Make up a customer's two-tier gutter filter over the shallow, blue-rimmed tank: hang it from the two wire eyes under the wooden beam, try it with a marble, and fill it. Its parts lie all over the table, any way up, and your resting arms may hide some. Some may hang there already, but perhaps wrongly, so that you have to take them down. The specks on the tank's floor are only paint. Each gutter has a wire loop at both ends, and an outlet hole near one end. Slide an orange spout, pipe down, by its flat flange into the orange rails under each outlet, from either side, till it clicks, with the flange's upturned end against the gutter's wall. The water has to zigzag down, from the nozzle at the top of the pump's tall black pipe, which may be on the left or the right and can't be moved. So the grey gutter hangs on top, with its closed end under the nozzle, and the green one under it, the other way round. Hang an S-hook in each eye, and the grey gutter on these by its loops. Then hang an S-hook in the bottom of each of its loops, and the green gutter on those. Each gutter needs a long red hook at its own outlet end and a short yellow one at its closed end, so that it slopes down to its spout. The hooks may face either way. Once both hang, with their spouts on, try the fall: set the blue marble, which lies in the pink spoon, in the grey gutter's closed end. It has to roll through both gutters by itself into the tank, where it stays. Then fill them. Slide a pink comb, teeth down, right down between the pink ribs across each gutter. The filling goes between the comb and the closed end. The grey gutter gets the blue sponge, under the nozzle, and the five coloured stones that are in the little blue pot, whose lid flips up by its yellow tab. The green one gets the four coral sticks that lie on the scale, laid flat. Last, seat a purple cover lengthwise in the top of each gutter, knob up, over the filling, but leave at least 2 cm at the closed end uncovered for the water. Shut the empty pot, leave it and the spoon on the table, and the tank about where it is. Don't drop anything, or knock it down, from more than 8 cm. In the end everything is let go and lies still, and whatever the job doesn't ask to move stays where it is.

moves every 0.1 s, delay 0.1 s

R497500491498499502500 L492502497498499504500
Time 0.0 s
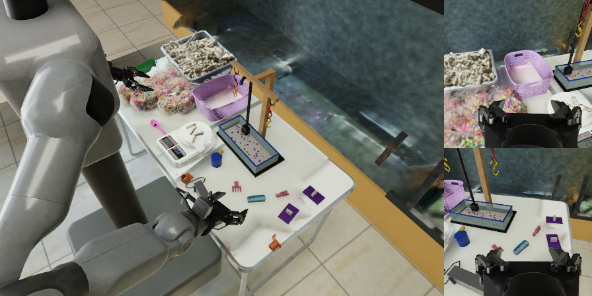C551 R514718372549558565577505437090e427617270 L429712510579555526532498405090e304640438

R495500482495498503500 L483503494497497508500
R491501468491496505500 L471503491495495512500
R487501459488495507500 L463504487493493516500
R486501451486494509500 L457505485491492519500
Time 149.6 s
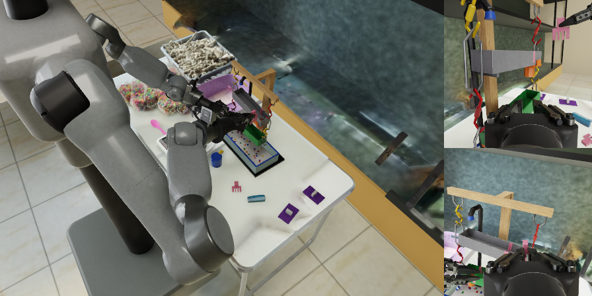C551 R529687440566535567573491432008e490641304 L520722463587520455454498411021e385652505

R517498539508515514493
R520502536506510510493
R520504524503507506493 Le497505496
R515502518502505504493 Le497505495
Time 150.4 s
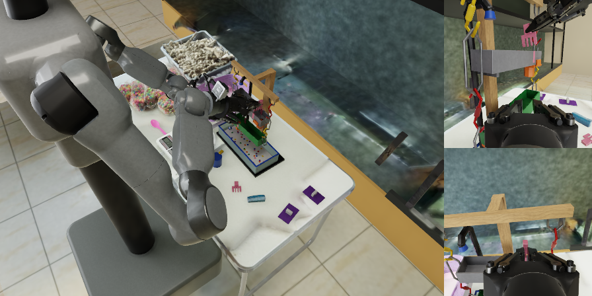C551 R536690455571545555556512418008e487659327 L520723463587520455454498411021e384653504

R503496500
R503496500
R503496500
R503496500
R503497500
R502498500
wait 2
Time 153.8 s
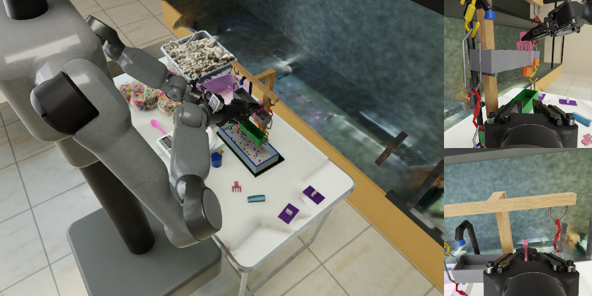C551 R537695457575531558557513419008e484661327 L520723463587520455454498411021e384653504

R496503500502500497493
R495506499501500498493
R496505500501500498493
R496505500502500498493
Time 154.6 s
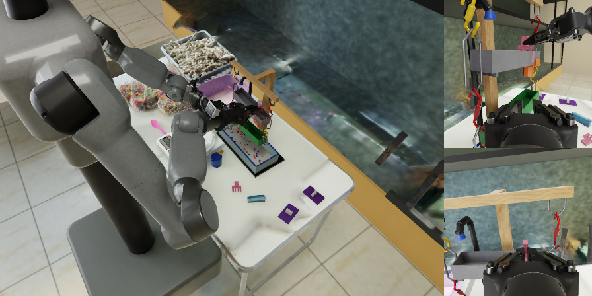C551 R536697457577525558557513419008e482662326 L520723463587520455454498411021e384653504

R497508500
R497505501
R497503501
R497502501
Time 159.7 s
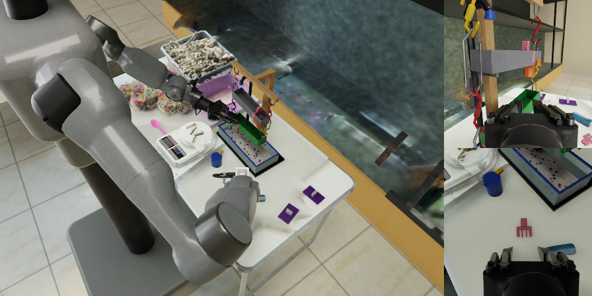C551 R517754400496586551600504500049e496626299 L520723463587520455454498411021e384653504

hold
hold
hold
hold
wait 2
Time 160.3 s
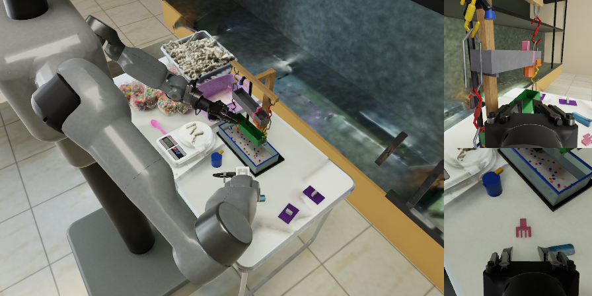C551 R517754401497586550600504500049e497626299 L520723463587520455454498411021e384653504

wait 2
R499504510
R499508519
R499512529501499500500
R500515531
R500518525
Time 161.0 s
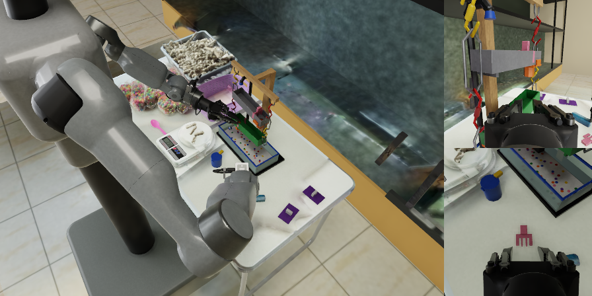C551 R517757408496586550600504501049e497631303 L520723463587520455454498411021e384653504

R499519519
R500516511
R500511509
R501506504500500499460
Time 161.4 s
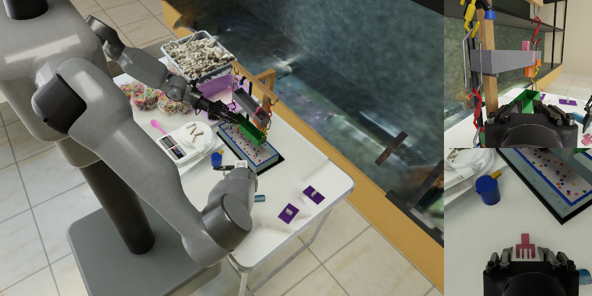C551 R517764414496586550600504502049e498637310 L520723463587520455454498411021e384653504

R501502502500500499460
R501500500500500500461
R501500499500500500465
R501500499500500500465
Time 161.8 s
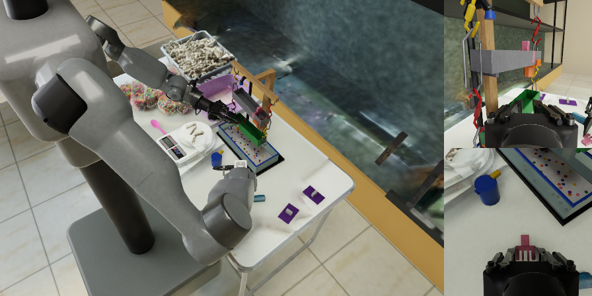C551 R517765415496586550600504502036e498638311 L520723463587520455454498411021e384653504

R501501499500500500465
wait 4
R501490499 L493499497495498500500
R501481499 L486497495491495501500
R499467504503499499490 L474497490485491503500
R498460509506498499490 L468494488481487503500
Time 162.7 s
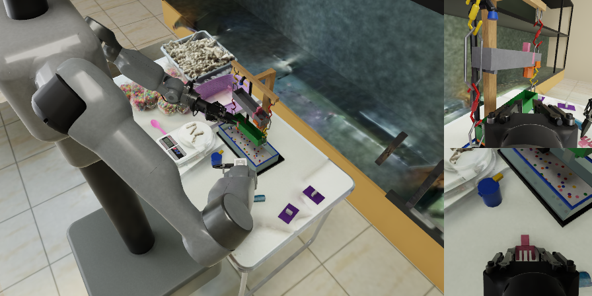C551 R516760415495586551600504503036e498636309 L516722462589517458460489409021e379654503

R490458520512494498490 L463493483478486503500e453510486
R484458529518490498490 L461492481476486503500e452510482
R478461532519488498490 L461491483475485503500
R478465530519488498490 L461491484476485504500
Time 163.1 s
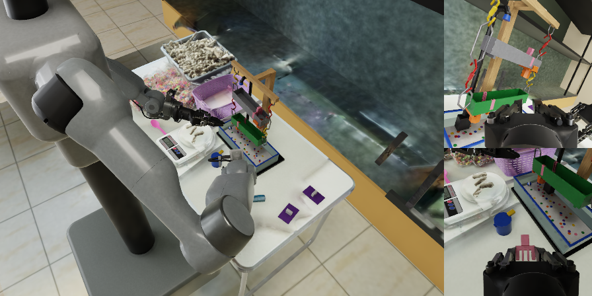C551 R511743425491575566599499514036e498631304 L502719458596510474480459411021e362657497

R477464532520488498490 L463491484478486504500
R478465532519489498490 L466491484480487503500e460504475
R479467531518490498490 L472493487483489502500e464505473
R479469531518490498490 L477495491485491502500
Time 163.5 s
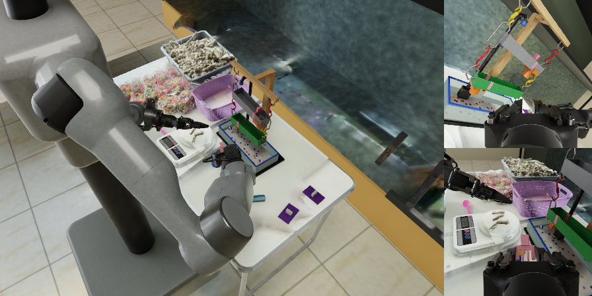C551 R503730437482556581596491528036e498631304 L490717453599510488497436423021e349657492

R483475525515491499490 L485494494489493501500
R486479522512493499490e504507512 L488495495493495500500e481502482
R491484516508495499490 L493497498496497500500e484503482
R493488513506496499490 L497498499
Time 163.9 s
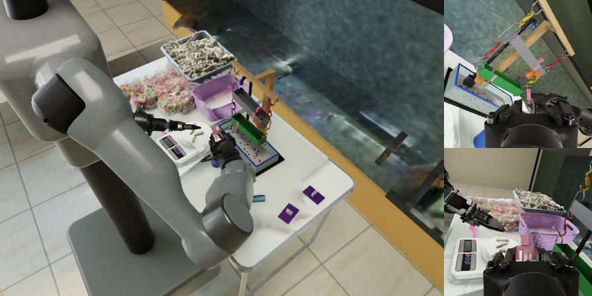C551 R496718448471537588591481537036e498635308 L482716450599511497506424435021e340658484

R497493507503498499490 L501498501
R499498503
hold
hold
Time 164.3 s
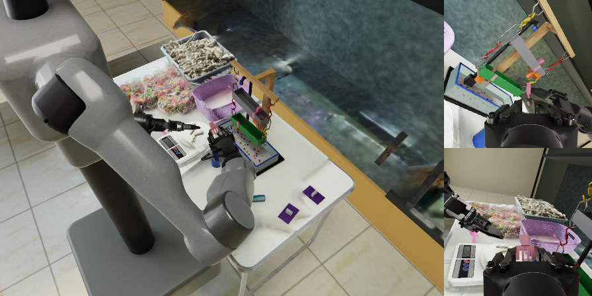C551 R494716450469534589590479539036e499636310 L482715450599510498507424436021e339659482

hold
L506496502
L513493505
L520490507501499499500
L523491507e506510489
L520495503e506511486
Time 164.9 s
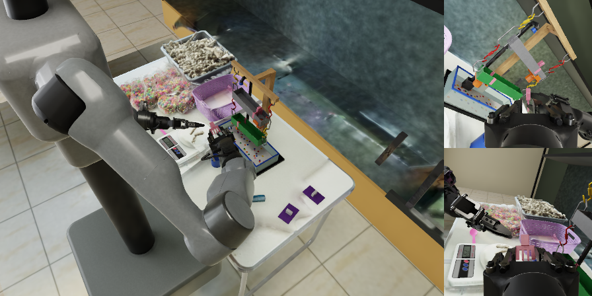C551 R494716450469534589590479539036e499636310 L487713452599510498507424435021e341660482

L517499504
L513503502
L513501502
L507501502501500500479
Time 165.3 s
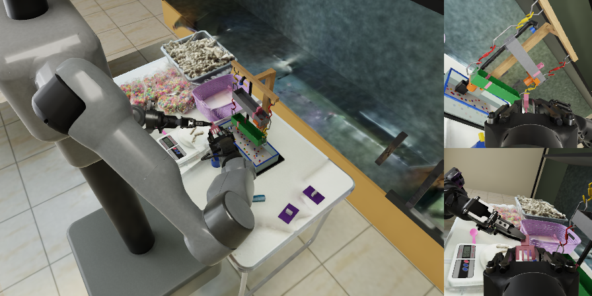C551 R494716451469534589590479539036e499636310 L494713452600510498506424436021e343663478

L503500501501500500479
L501501501500500500488e499501496
L500500499500500500493e498501496
L500500499500500500493
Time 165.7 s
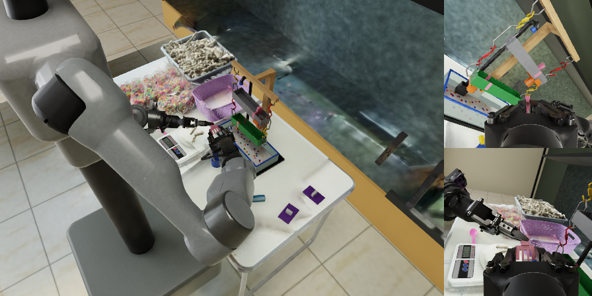C551 R494716451470534589590479539036e499636310 L495713453600510499507424435008e344664478

L500500499500500500493
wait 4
R500500500500500501514
R500500500500500501510
R500500500500500500508
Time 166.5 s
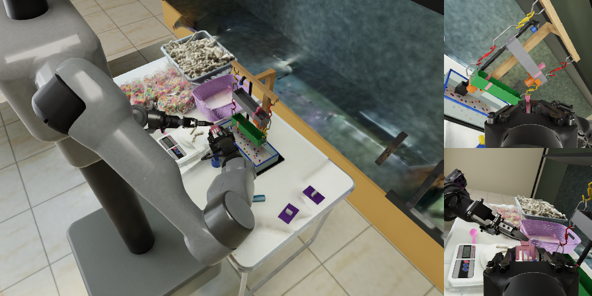C551 R494716451469534589590479539040e499636310 L495713453600510499507424435008e344664477

hold
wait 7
R503496491
R506493481
R513496473499501502500
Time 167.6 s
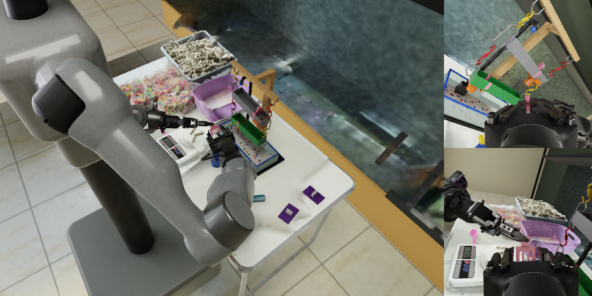C551 R495715449469534589590479539045e499635309 L495713453600510499507424435008e344664477

R517501470497502504500
R522522486494505507500 L506501505504498503492
R526539503491506510500 L512503511509495505492
R521540513492505511500 L524501518515492508492
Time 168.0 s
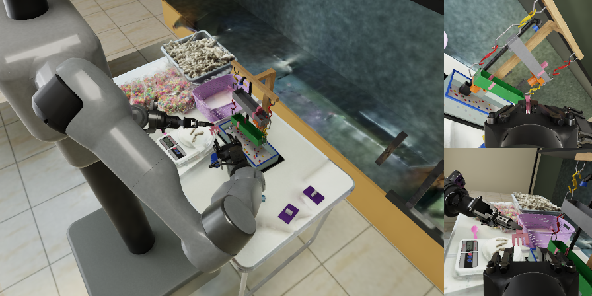C551 R502719441470537588593488536045e499632306 L496715454599513502511427432009e346665477

R518531515494504509500 L532502522518489511492
R513523510495503507500 L537499525521488512492e531518484
R509516508497502505500 L537500526522488512492e537519479
R504508505 L535502528520487512492
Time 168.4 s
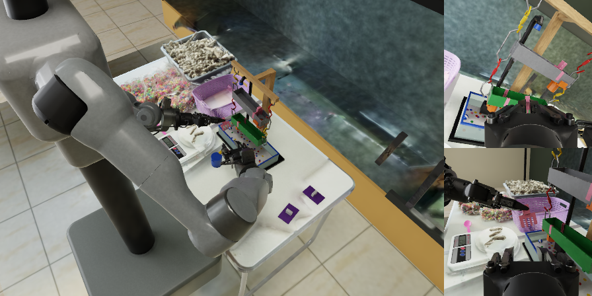C551 R509731445470541586595502531045e500639315 L507717463594527522533453418008e355670473

R501504502 L533505529520487512492
L528504522517490510492
L523505517514492509492
L516504514510494507492
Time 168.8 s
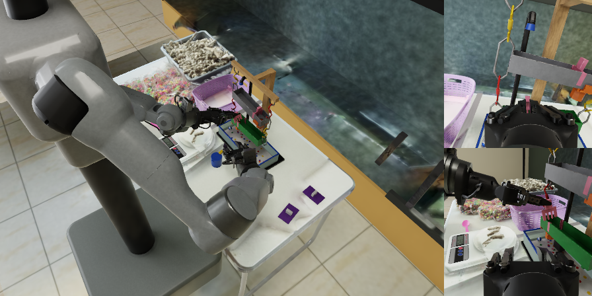C551 R509732446470541586595504531045e500640316 L519719473583533545552481417008e372675467

L513502510507496504492
L506502507504498502492
L502502503
hold
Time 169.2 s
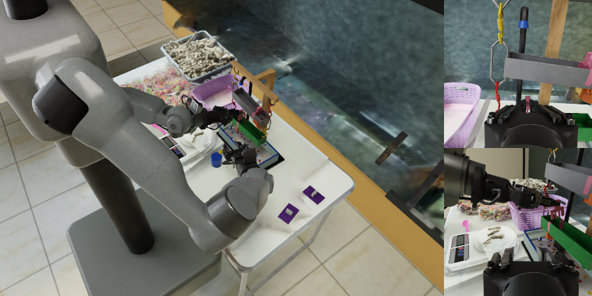C551 R509732446470541586595504531045e500640317 L523720477579533551557491418008e379676465

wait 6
L501500500
L501500500499500502492
L501502500
L501502501
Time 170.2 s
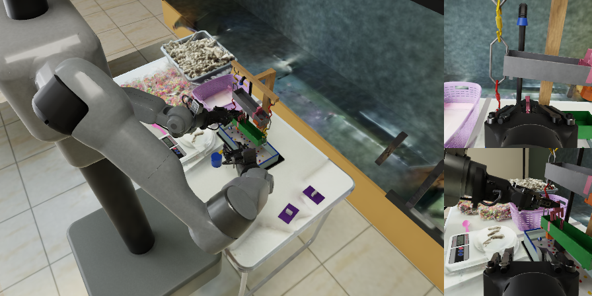C551 R509732446470541586595504531045e500640317 L523721477579535551557492418008e380676465

L499503500e502498508
L497504499e502497509
L497503499
L497504499
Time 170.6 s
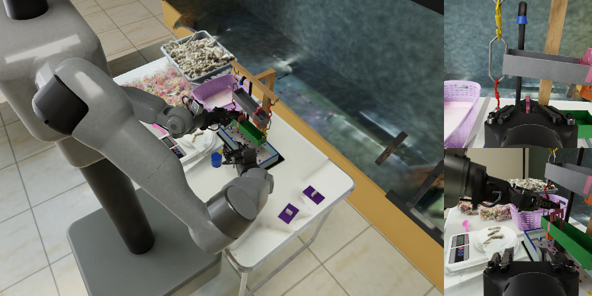C551 R509732446470541586595504531045e500640317 L523721476579535551557491418008e380675467

L498505500
L499507501
L500506500499500501492
L500503499498501502492e503497508
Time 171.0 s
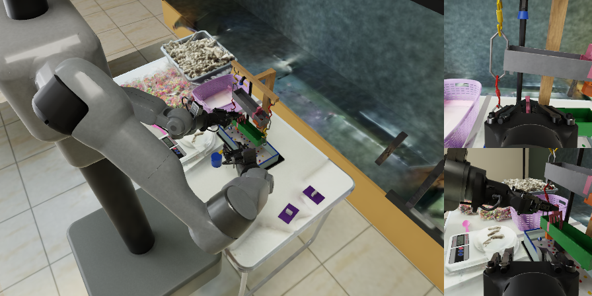C551 R509732446470541586595504531045e500640317 L523723476578535551557492418008e381675467

L501501500e504497510
L502498502499500501492
L501501501498500502492
L501500501498500503492
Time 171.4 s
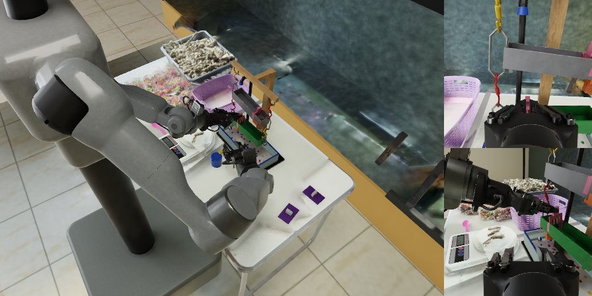C551 R509732446470541586595504531045e500640317 L523724476578539550557491418008e382675469

L502499502498500502492
L502499502498500502492
L501500501498500502492e504497509
L502499501498500502492e505496510
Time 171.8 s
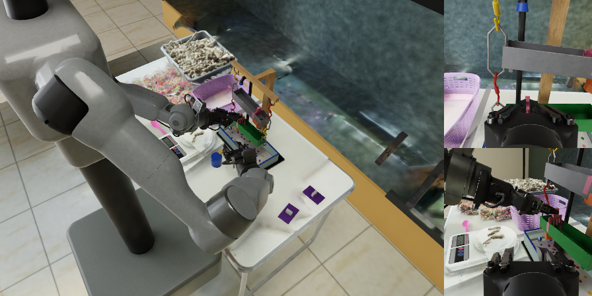C551 R509732446470541586595504531045e500640317 L523725476576543549557492418008e383674470

L502499502499501502492
L501500501498501502492
L501500501498500502492
L501499502498500502492
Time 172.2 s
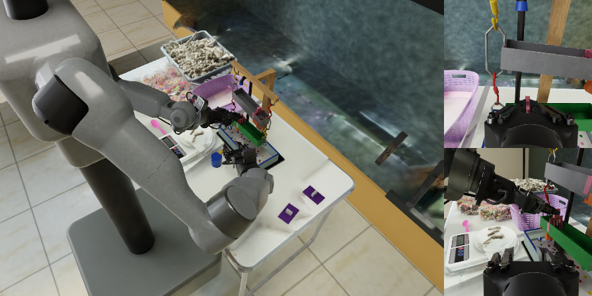C551 R509732446470541586595504531045e500640317 L524726476575547547557492418008e384673472

L502499502498500502492
L502499502498500502492
L502500502498500502492
L502499501498500502492e506496508
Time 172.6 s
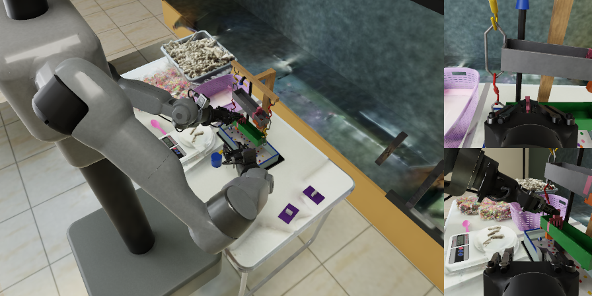C551 R509732446470541586595504531045e500640317 L524727477573551546557492418008e385673473

L502501500498500502492e506496508
L502502501
L500506501
L499508500
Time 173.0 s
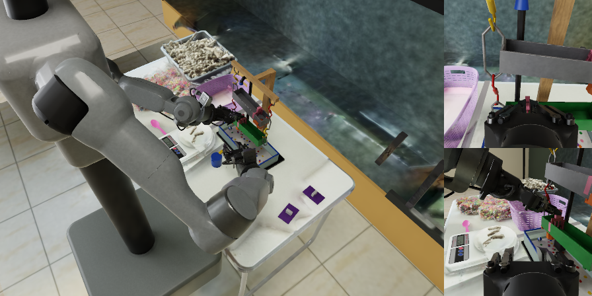C551 R509732446470541586595504531045e500640317 L525727477572553545557492418008e387672475

L500506499
L500504499
L500502499
hold
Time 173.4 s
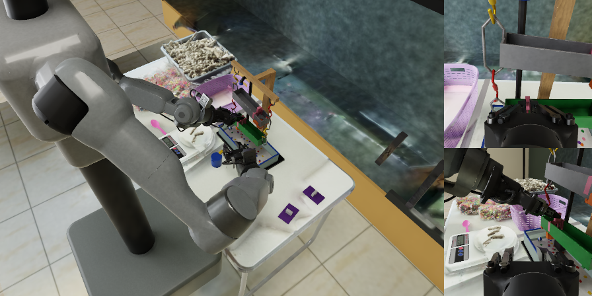C551 R509732446470541586595504531045e500640317 L525729477572553545557492418008e387672474

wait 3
L500500499500500500514
L499500500500500500510
L499501500500500500508
hold
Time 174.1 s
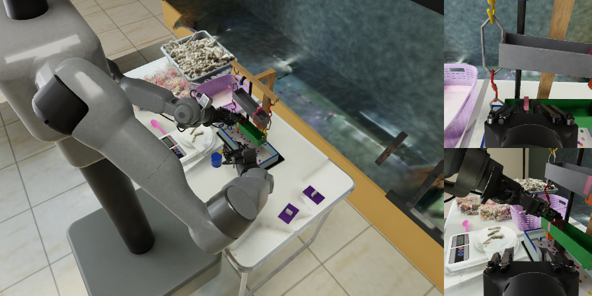C551 R509732446470541586595504531045e500640317 L525729477572553545557491418017e387672474

hold
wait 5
R504503491498502499540 L496494498
R509507483497503499540 L493488496
R514514466494504499531 L489483492
